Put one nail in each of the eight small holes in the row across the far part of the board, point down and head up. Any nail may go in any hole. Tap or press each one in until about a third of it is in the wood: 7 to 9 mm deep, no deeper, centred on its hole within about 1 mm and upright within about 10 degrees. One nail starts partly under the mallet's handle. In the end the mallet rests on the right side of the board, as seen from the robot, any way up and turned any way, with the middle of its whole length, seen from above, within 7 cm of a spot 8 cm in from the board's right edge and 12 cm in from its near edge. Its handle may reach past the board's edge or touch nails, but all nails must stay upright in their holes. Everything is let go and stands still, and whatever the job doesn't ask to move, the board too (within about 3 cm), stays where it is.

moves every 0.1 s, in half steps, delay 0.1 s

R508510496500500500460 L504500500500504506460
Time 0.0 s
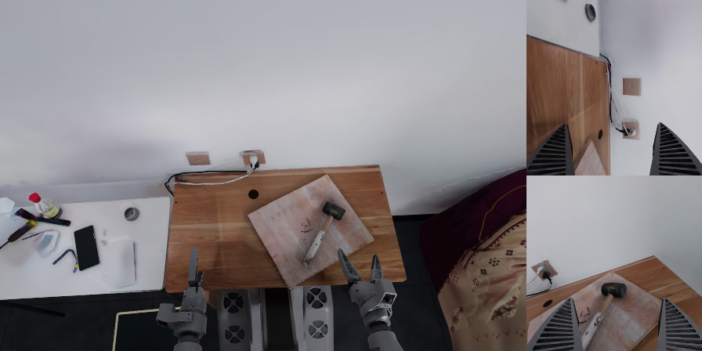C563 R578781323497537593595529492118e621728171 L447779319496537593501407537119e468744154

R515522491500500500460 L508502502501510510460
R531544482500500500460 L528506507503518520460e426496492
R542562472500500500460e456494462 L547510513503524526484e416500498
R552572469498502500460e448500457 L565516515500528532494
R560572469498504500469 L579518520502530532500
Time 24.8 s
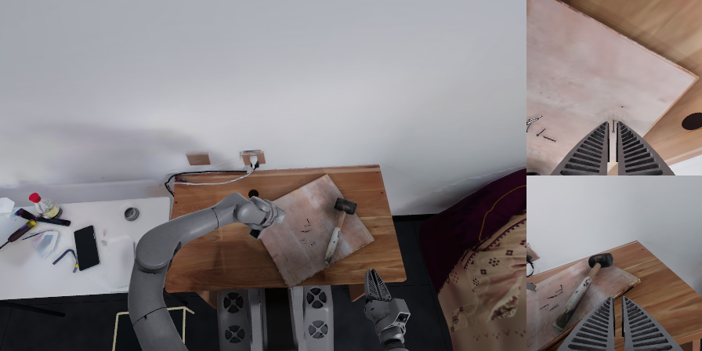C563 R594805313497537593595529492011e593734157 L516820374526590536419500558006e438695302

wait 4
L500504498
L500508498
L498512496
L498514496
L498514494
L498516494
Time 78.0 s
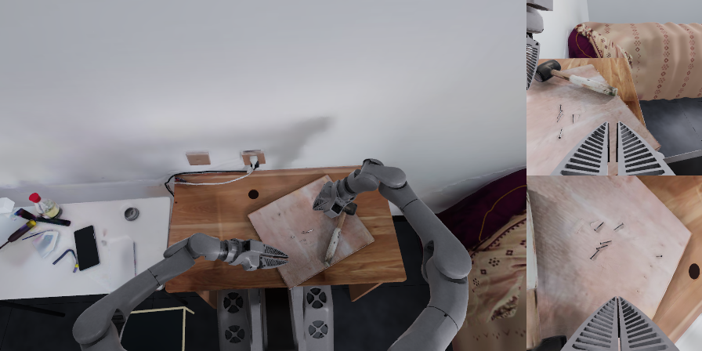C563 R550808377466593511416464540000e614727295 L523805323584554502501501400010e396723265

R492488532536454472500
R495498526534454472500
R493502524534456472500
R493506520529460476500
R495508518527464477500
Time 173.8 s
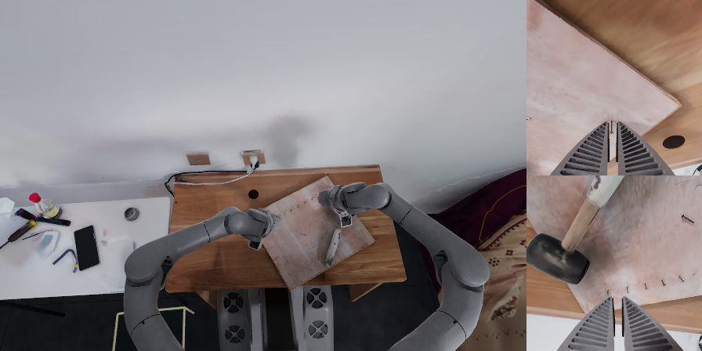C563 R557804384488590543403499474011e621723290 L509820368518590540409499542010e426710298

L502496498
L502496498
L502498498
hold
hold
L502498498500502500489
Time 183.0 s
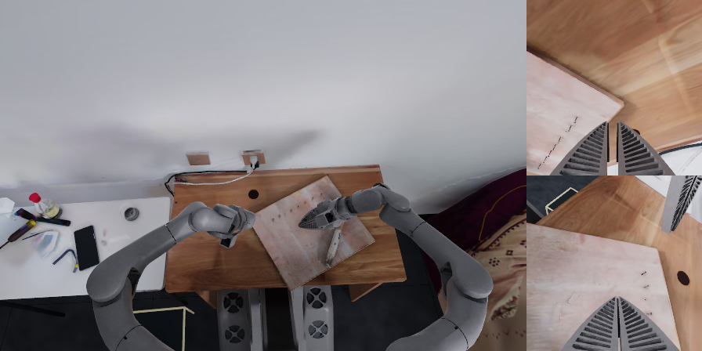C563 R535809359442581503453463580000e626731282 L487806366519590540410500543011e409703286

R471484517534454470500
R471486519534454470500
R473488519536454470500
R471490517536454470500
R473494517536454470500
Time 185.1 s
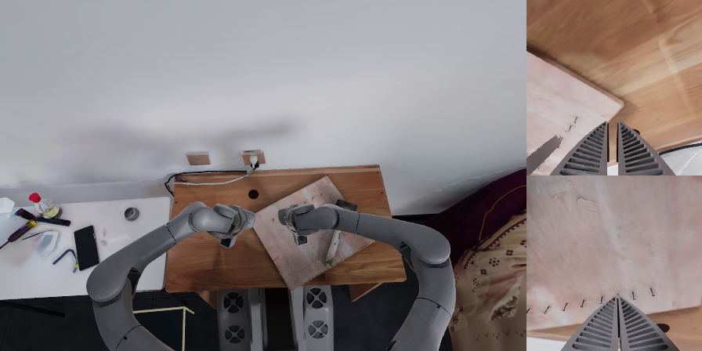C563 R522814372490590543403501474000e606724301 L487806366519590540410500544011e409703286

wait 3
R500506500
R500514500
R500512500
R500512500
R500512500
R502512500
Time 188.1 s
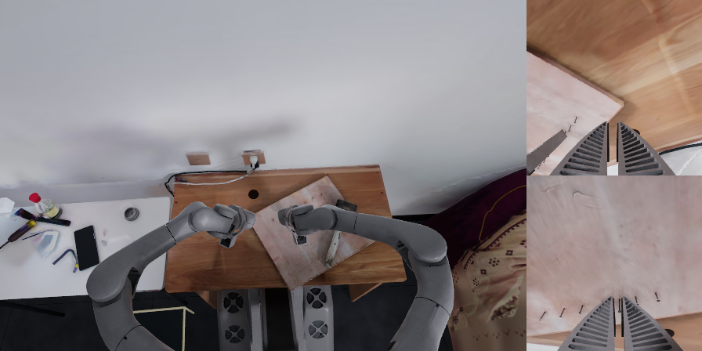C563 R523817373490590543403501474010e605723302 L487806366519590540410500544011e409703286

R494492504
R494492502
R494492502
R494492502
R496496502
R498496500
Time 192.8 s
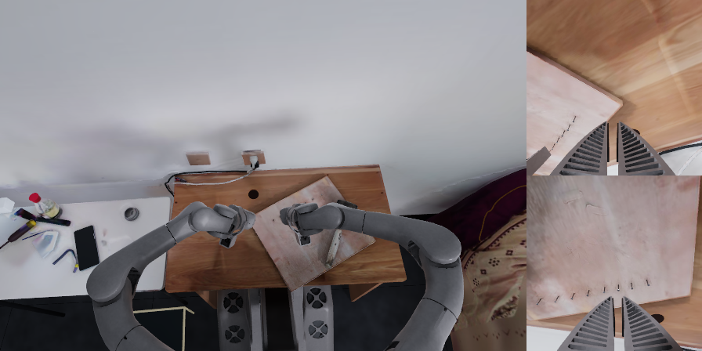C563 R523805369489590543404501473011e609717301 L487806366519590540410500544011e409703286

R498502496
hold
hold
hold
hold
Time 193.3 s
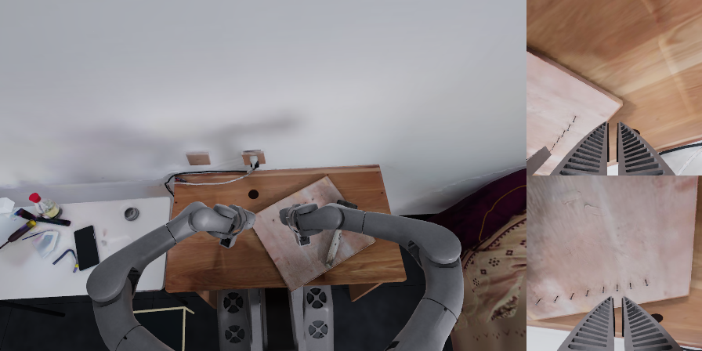C563 R523805369489590543404501474011e609717301 L487806366519590540410500544011e409703286

hold
hold
hold
hold
hold
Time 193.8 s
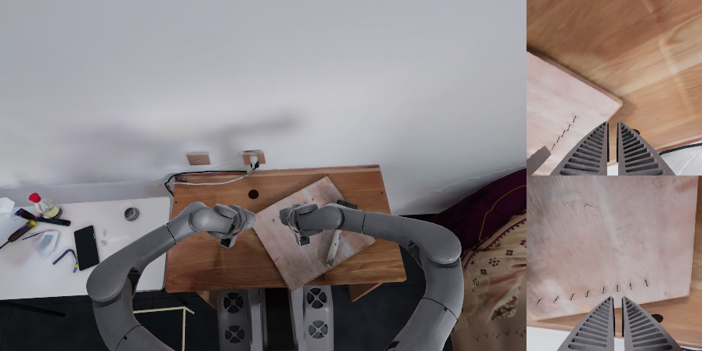C563 R523805369489590543404501474011e609717301 L487806366519590540410500544011e409703286

hold
hold
hold
hold
hold
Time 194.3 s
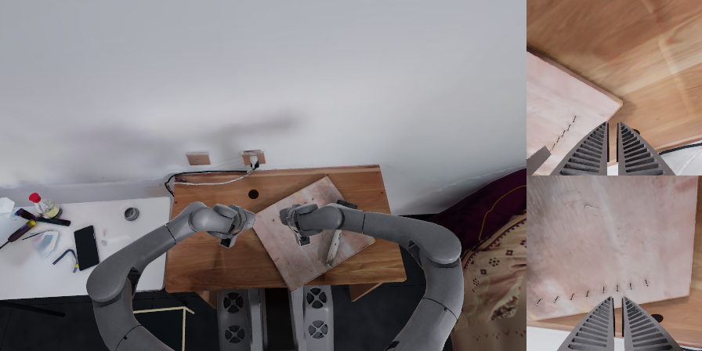C563 R523805369489590543404501474011e609717301 L487806366519590540410500544011e409703286

done
